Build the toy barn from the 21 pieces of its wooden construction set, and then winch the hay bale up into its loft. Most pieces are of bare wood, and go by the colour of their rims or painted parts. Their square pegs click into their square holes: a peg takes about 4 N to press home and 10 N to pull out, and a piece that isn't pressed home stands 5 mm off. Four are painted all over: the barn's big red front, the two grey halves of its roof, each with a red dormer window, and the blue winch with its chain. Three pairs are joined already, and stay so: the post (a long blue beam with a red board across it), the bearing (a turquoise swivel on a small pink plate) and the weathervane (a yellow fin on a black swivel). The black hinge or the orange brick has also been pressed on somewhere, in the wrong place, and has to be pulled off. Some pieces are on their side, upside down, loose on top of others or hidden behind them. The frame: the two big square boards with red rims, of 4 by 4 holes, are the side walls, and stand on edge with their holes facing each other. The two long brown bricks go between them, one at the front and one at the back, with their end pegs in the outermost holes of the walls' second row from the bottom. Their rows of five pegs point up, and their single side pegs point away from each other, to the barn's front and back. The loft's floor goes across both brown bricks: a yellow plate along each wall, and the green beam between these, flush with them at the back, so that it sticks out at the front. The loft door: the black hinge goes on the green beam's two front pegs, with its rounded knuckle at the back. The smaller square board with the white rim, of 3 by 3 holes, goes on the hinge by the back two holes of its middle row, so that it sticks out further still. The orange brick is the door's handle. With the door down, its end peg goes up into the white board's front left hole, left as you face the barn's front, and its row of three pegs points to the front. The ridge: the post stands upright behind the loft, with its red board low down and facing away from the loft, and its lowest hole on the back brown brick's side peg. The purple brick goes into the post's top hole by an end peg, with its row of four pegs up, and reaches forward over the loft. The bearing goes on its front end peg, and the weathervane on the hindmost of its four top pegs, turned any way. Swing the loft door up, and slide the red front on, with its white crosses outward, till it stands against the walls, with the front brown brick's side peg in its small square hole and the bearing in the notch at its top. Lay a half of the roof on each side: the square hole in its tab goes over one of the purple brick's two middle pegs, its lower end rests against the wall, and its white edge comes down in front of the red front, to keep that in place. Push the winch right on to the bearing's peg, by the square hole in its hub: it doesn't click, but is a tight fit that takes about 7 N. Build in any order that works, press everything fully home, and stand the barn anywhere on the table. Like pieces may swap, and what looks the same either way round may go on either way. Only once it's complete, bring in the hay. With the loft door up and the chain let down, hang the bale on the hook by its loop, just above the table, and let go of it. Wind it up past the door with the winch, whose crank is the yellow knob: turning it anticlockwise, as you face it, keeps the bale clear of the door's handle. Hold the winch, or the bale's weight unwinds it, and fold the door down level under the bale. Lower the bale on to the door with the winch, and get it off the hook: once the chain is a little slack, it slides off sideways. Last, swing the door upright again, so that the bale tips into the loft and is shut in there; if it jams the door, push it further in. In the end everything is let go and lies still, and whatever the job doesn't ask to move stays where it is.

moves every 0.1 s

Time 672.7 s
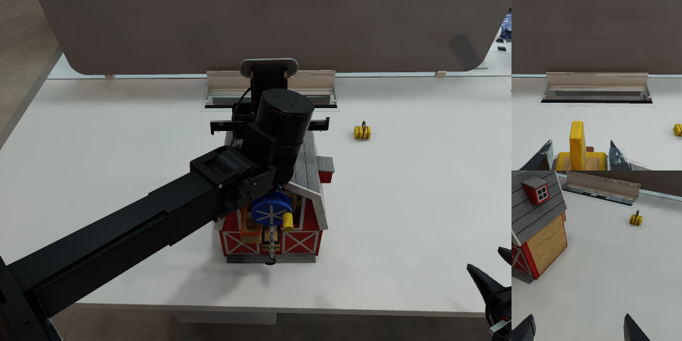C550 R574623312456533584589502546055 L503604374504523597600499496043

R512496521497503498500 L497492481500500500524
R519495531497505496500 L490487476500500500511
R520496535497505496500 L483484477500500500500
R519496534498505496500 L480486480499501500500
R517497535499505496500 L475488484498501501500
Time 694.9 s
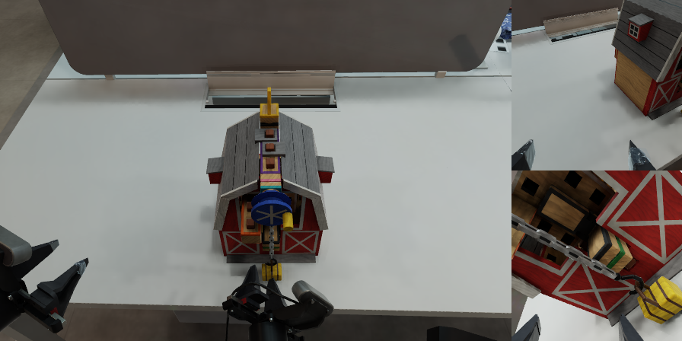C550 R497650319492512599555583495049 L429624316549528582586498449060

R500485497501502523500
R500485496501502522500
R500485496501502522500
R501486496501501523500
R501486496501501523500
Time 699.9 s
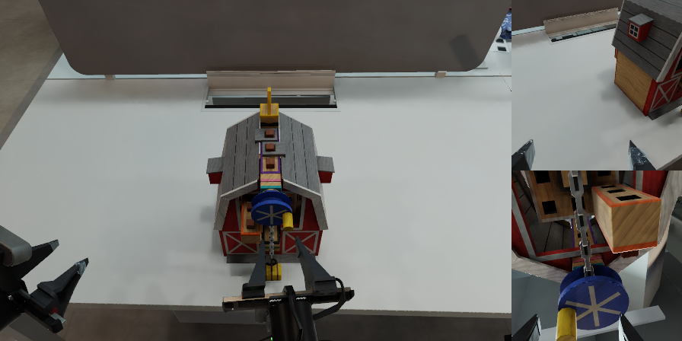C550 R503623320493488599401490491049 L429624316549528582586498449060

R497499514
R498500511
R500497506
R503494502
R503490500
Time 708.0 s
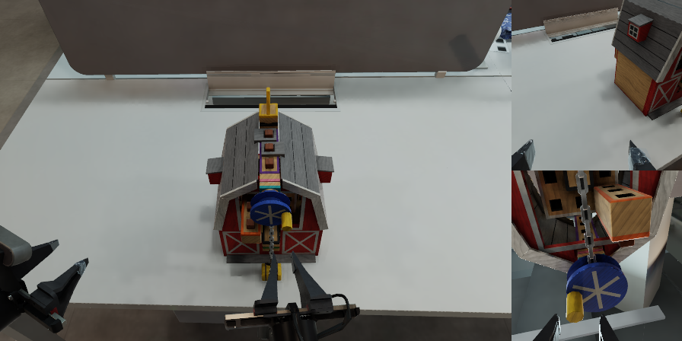C550 R504623314493488599401490492025 L429624316549528582586498449060

R497501500
R497500500
hold
hold
hold
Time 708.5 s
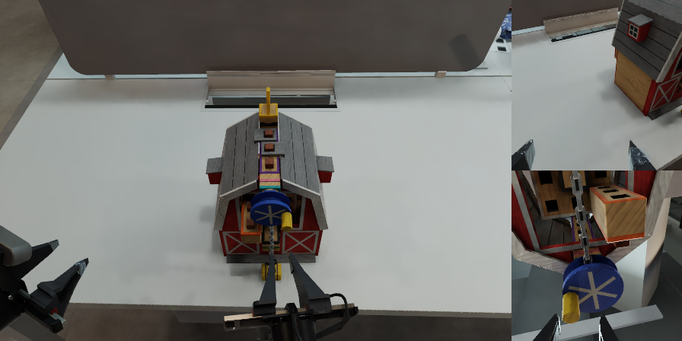C550 R503624314491488599401490490025 L429624316549528582586498449060

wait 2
R499498509
R498496518
R498496520
R497497518
R498498514
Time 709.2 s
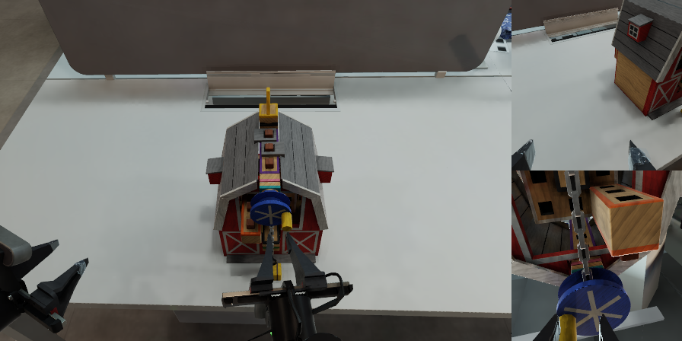C550 R502622322492488599401490490025 L429624316549528582586498449060

R498499511
R500497506
R502494502
R503490500
R502489500
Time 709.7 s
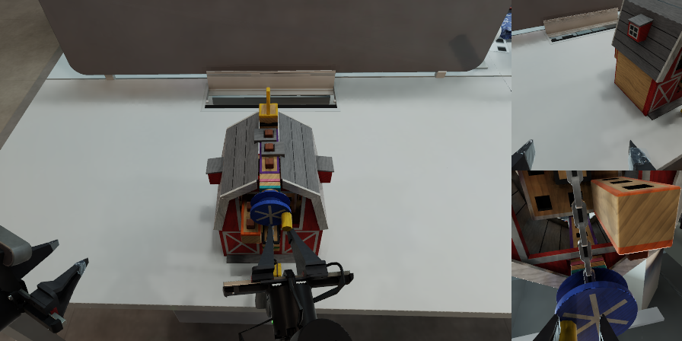C550 R503620324491488599401490490025 L429624316549528582586498449060

R500490500
R499489500
R498489500
R497489500
R496489499
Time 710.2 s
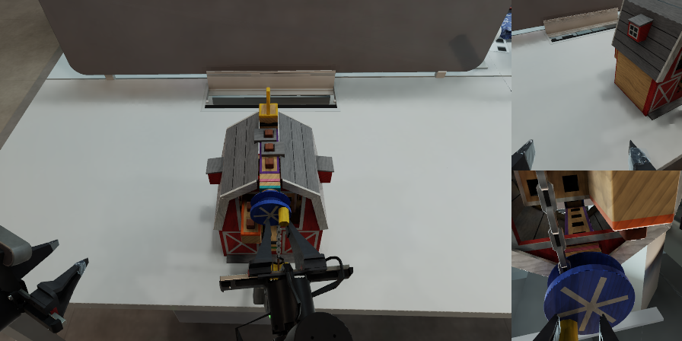C550 R502616324491489599401491490025 L429624316549528582586498449060

R495488499
R496490499501502494500
R497492499502502488500
R497494499503502483500
R496495499503502481500
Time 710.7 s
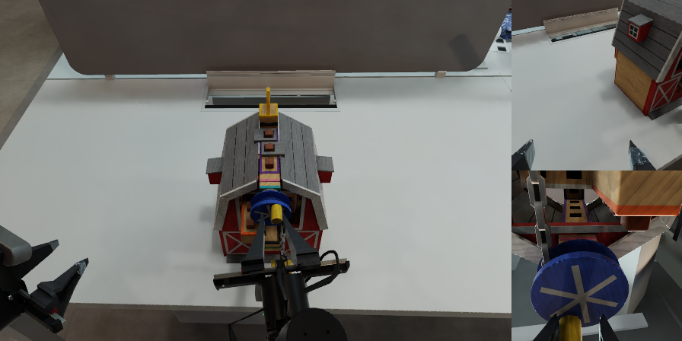C550 R500614324492488599400506493025 L429624316549528582586498449060

R495495499503502480500
R494496499503502479500
R493498499503502478500
R493500498502502478500
R494501498501502479500
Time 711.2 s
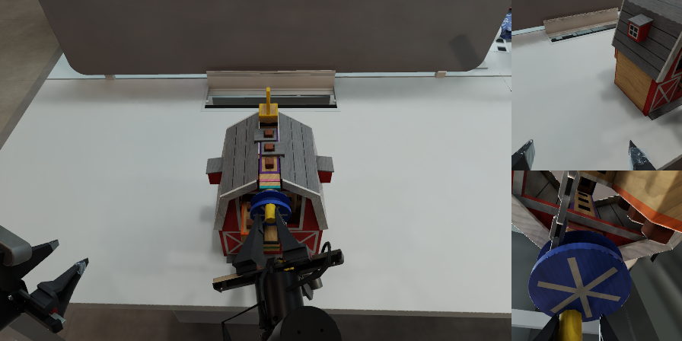C550 R499613325492488599407537497025 L429624316549528582586498449060

R494502498501502480500
R494503499501501480500
R494503499501501478500
R494504499501501477500
R494505499501501477500
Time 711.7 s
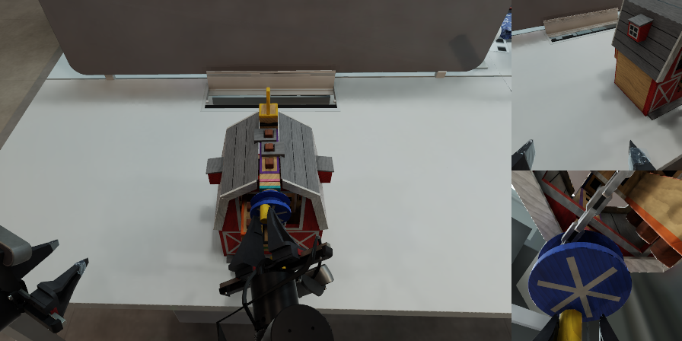C550 R498613325491489599422563500025 L429624316549528582586498449060

R494505498500501477500
R495506498500501477500
R496506498500501478500
R497506499500501479500
R498505499500501486500
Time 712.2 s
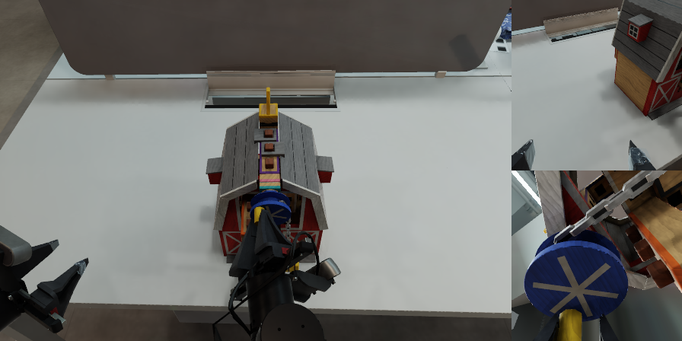C550 R496615325490492599445583501025 L429624316549528582586498449060

R499503499500501492500
R499503499500500496500
R499503499
R499503499
R499503499
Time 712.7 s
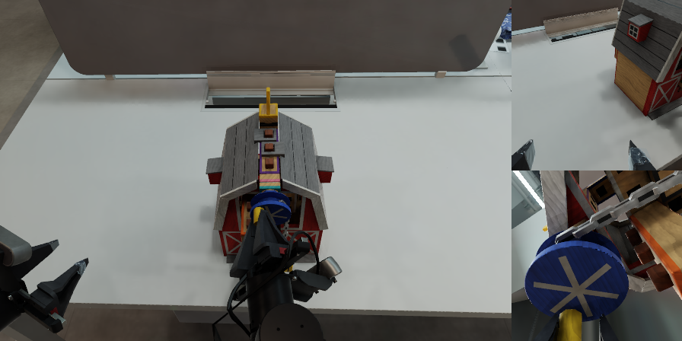C550 R496615325490492599448585501025 L429624316549528582586498449060

R499502499
R500502499
hold
hold
hold
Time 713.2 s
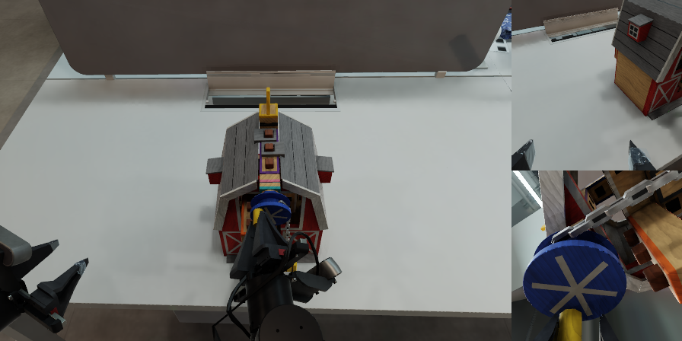C550 R496615324489492599449586501025 L429624316549528582586498449060

hold
hold
R499501500500501495500
R499502500500501491500
R499502500500501488500
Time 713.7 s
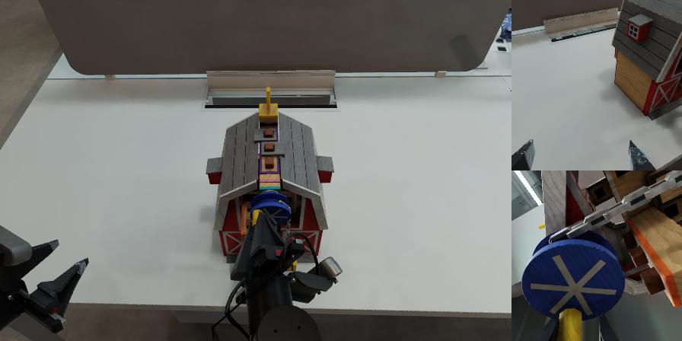C550 R496616324489493599455589501025 L429624316549528582586498449060

R500502500501501488500
R500503501501501485500
R500503501501501482500
R500505501501501480500
R501505501501501480500
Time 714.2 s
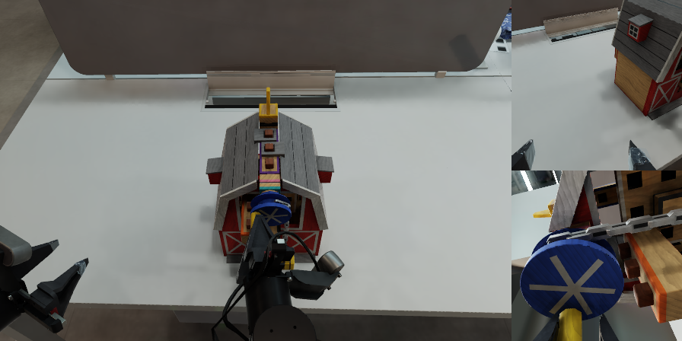C550 R496618324488495599480598502025 L429624316549528582586498449060

R501505501501501480500
R502505501501501479500
R503505501501501479500
R503504501502501479500
R504503501502501480500
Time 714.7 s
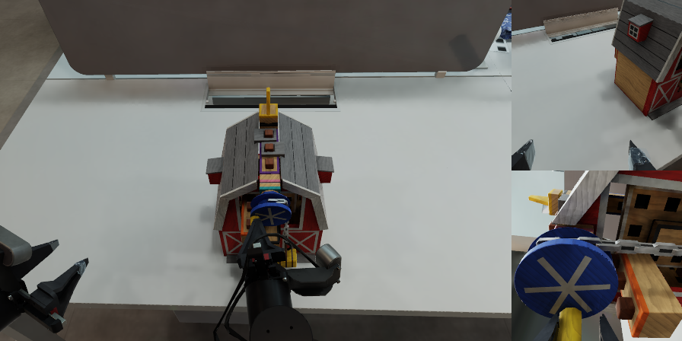C550 R496620324487498599513599504025 L429624316549528582586498449060

R504502501503501480500
R505502501503501481500
R505501501503501481500
R506501501503502481500
R506501502503502481500
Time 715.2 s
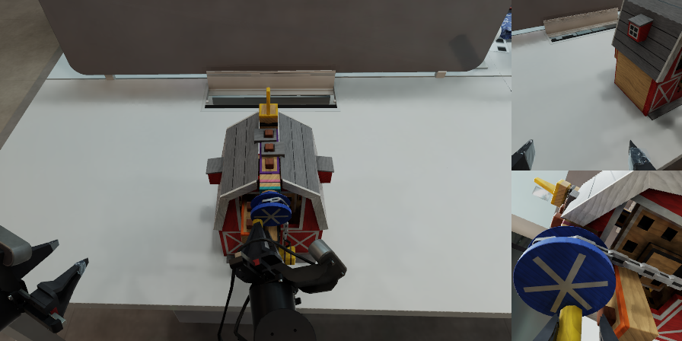C550 R497622324487499599544590507025 L429624316549528582586498449060

R506500502503501484500
R506499502502501486500
R505499501502501488500
R506499502502502488500
R507499502503502486500
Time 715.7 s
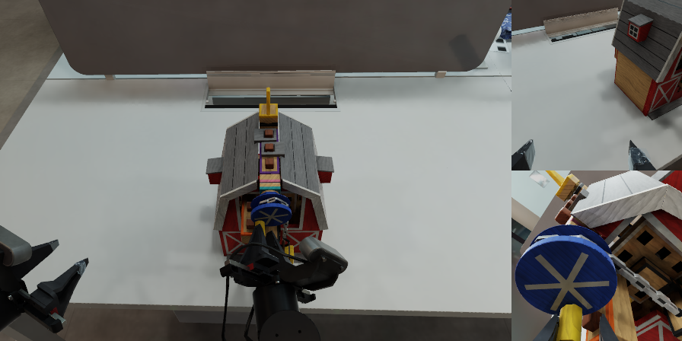C550 R498622324486499599564576510025 L429624316549528582586498449060

R508499502503502483500
R508498502503502482500
R508498502503502482500
R509498502503502481500
R510498502503503481500
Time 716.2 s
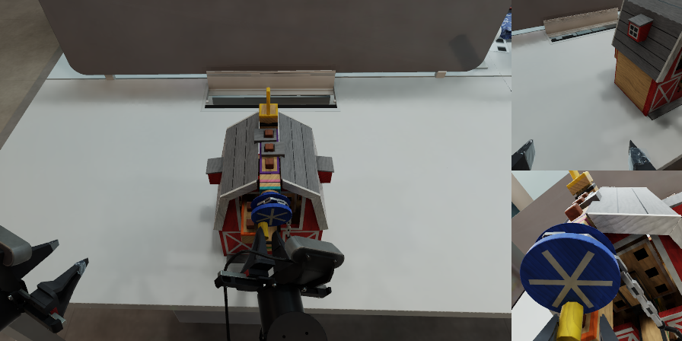C550 R500623323484500599584553514025 L429624316549528582586498449060

R510497502503503481500
R510497502503503481500
R510496502503503481500
R511497502503503481500
R511496502503503481500
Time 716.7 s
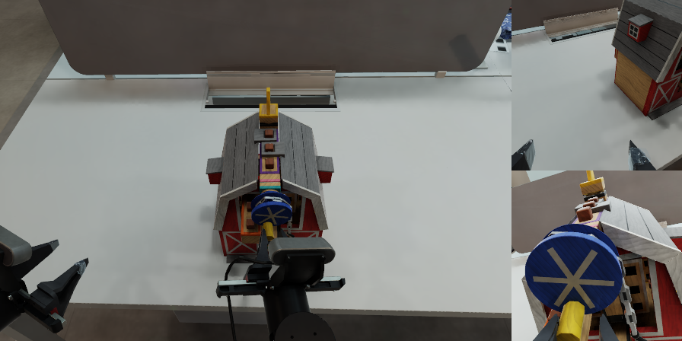C550 R501622323484501599596523516025 L429624316549528582586498449060

R511496503503503481500
R510495503503503482500
R511494503504503482500
R510494502503504485500
R510493502503504488500
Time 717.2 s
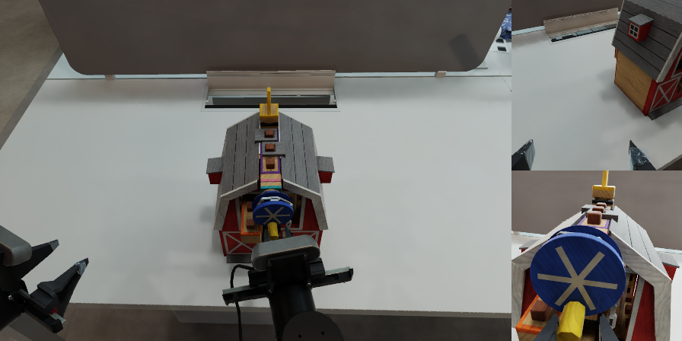C550 R503622323483502599598492517025 L429624316549528582586498449060

R510493503503504489500
R510493503503504490500
R510492503503504488500
R510491503503504485500
R510489503503504483500
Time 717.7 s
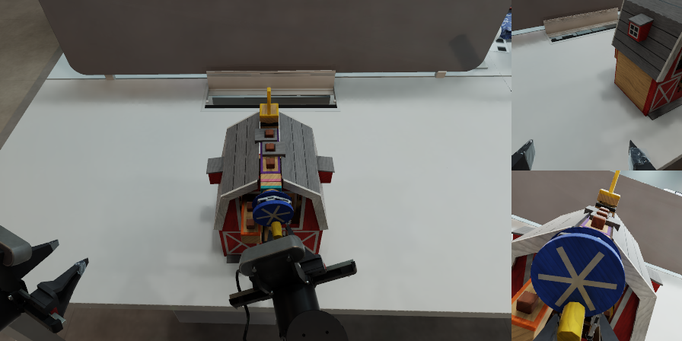C550 R504621323484503599593467516025 L429624316549528582586498449060

R509489502504503483500
R508488503504503484500
R508487503504503484500
R507487503504503484500
R507486503504503484500
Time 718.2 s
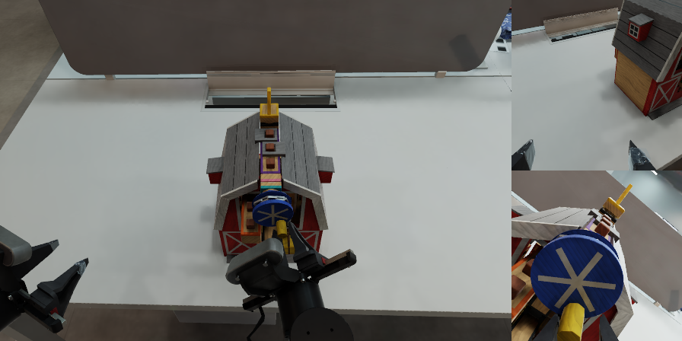C550 R505619323485504599577438514025 L429624316549528582586498449060

R506485503504503484500
R505485503504503484500
R505485503505503485500
R505484503505503485500
R505484502504503488500
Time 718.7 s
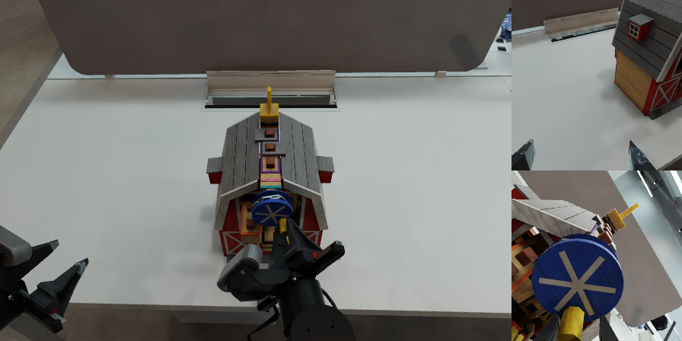C550 R505617323486504599553416511025 L429624316549528582586498449060

R504484502504503491500
R504486502503503492500
R504486503503503492500
R503486503504503489500
R502485502504502487500
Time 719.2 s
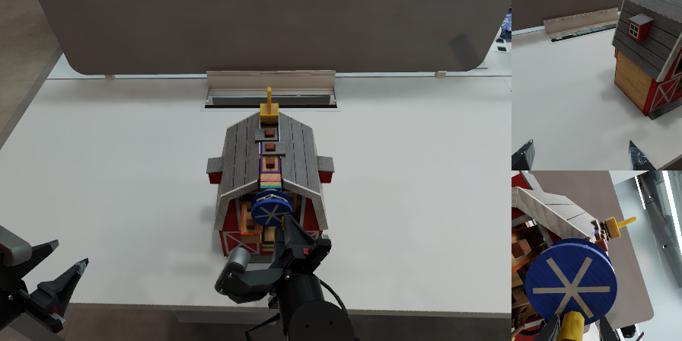C550 R505615323487504599533406508025 L429624316549528582586498449060

R502485502504502485500
R502485502505503485500
R501485502505503485500
R500485502505502485500
R499486502504502485500
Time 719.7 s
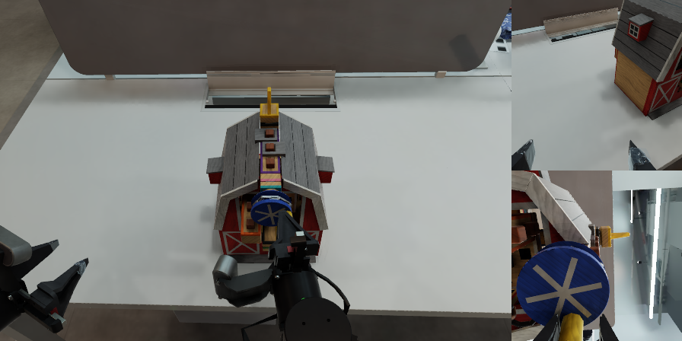C550 R504613323489503599502400503025 L429624316549528582586498449060

R498487502504502484500
R498488502504502485500
R499489502504502485500
R500490502503502492500
R501491502
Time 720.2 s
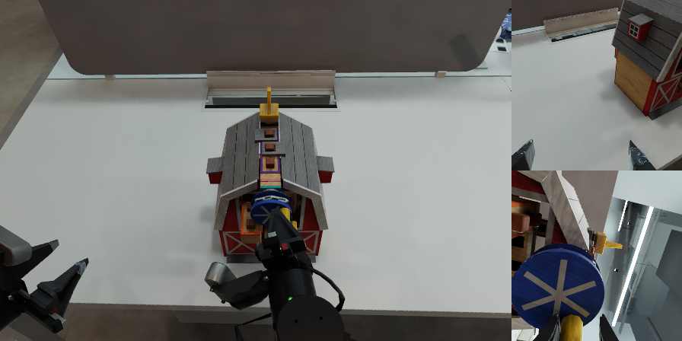C550 R502612323490503599477403500025 L429624316549528582586498449060

R502491502501502503500
R502491502501501505500
R502491502502501505500
R502492501502501504500
R501494501501501503500
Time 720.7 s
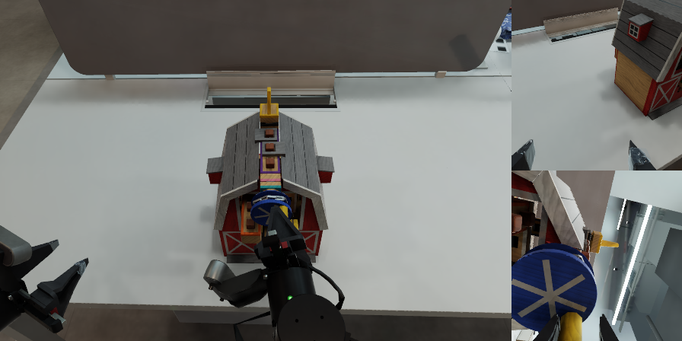C550 R502611324490502600479402500025 L429624316549528582586498449060

R501496501
R501498500
hold
hold
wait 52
L508497510502504499460
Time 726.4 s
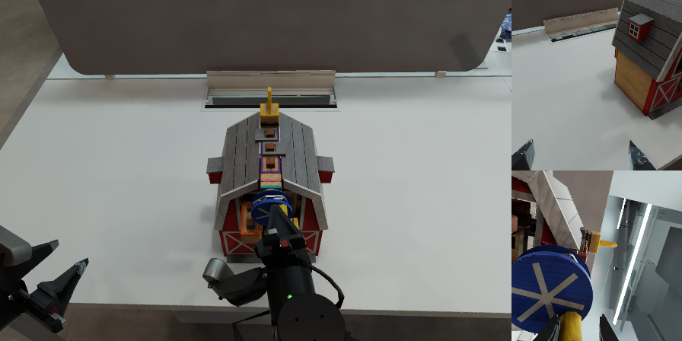C550 R502610324490501600480402499025 L430624316550528582586498448053

L516494520504509499460
L521493526505512498460
L523493527506512497474
L520493523506510498489
L524493520506510498500
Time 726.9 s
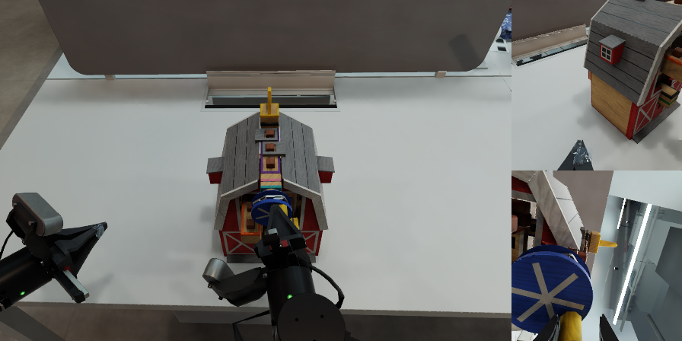C550 R502610324490501600480402499025 L441623327567521572573498432000

L529495519505512497500
L530494518506512496500
L532494514506511496500
L535493510506512496500
L536496509505512496500
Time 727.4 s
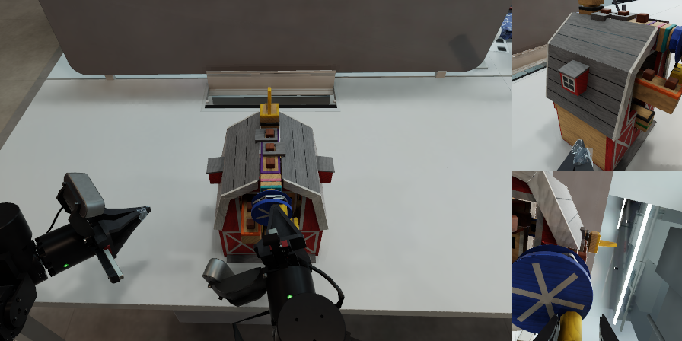C550 R502610324490501600480402499025 L457623333581513557558498418000

L536497506505511495500
L537496503505512495500
L537497501505512495500
L522497500503507497500
L523495498504506496500
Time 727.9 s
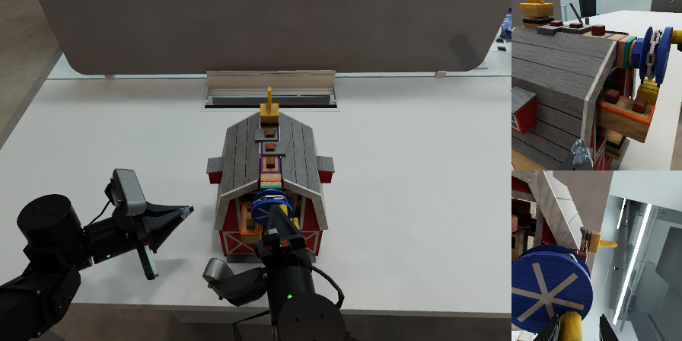C550 R502610324490501600480402499025 L473623333591505542542498409000

L528497497503507496500
L530498496503508496500
L523498498502506497500
L518496500502504497500
L515496501502502498500
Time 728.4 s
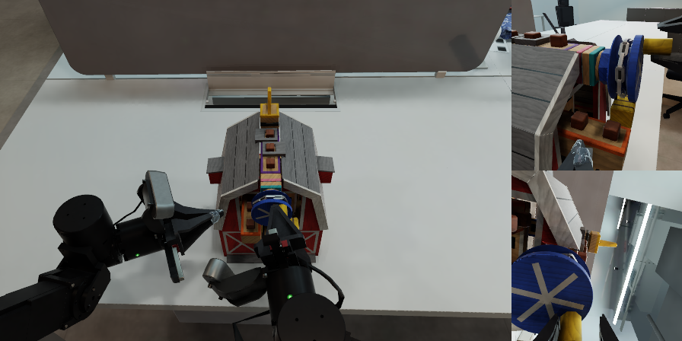C550 R502610324490501600480402499025 L484624331595500531531498405000

L512497501
L510497501502501499500
L508497502
L507497502
L508497501501500498500
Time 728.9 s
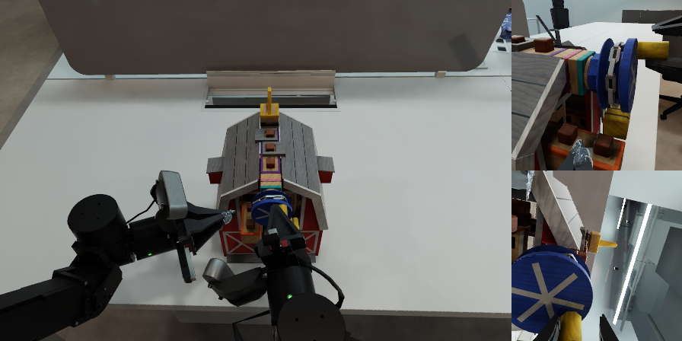C550 R502610324490501600480402499025 L489624330596499529529498404000

L508498502
L506497502501500499500
L502496502
L500497502
L500498502
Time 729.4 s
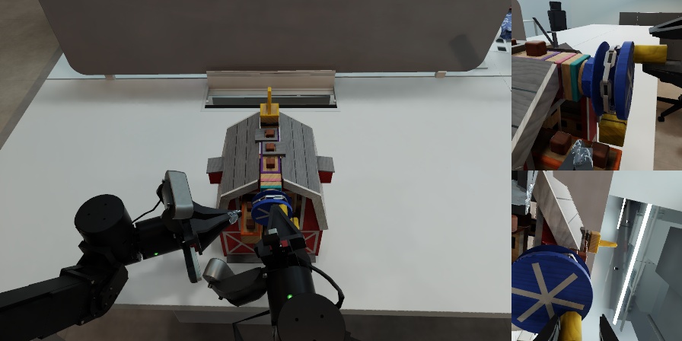C550 R502610324490501600480402499025 L491624330596498528528498404000

L500498502
L500498502
hold
hold
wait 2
L507501502
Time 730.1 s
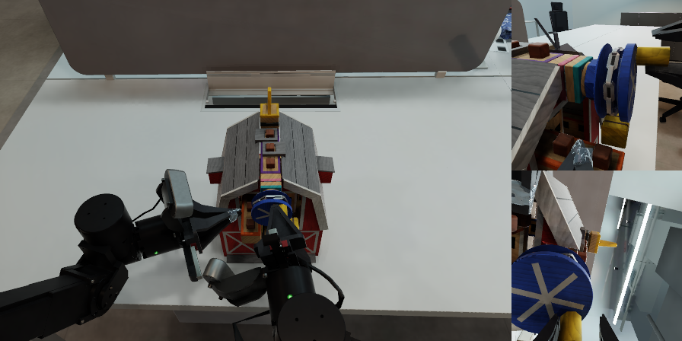C550 R502610324490501600480402499025 L491624331596498528528498404000

L514503505
L511508504
L503511502
L500509500
L499508498
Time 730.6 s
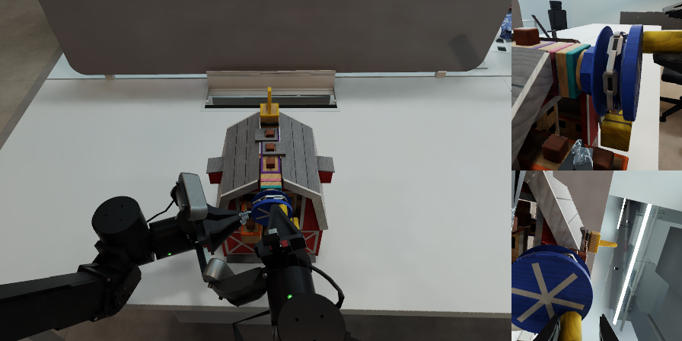C550 R502610324490501600480402499025 L495627331596498528528498404000

L499511491500500501500
L500516484499500503500
L500520482498500505500
L500522483498500506500
L500524485498500506500
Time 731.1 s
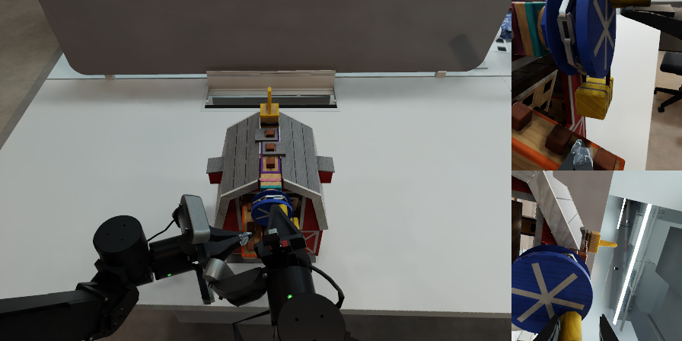C550 R502610324490501600480402499025 L494635325596504528528498404000

L499525487498500506500
L499526489498500506500
L499527491498500506500
L500529493499500504500
L500528495
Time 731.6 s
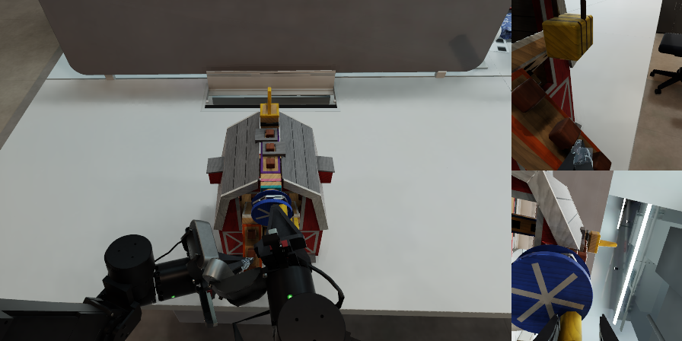C550 R502610324490501600480402499025 L494647320595512527528497404000

L499525498
L499522500
L500522502
L500519503
L500512502
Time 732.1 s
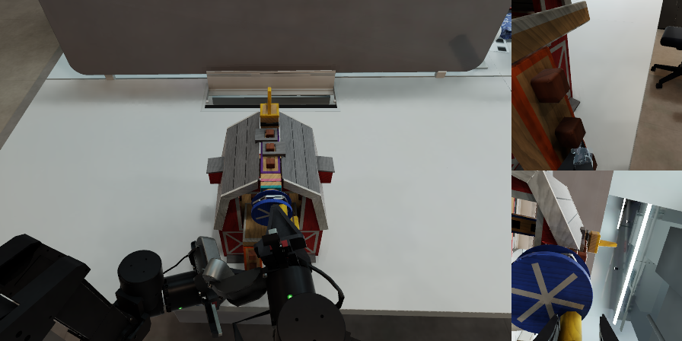C550 R502610324490501600480402499025 L495659321595513528528497404000

L499508503
L499508504
L499508503
L500507501
L500506501
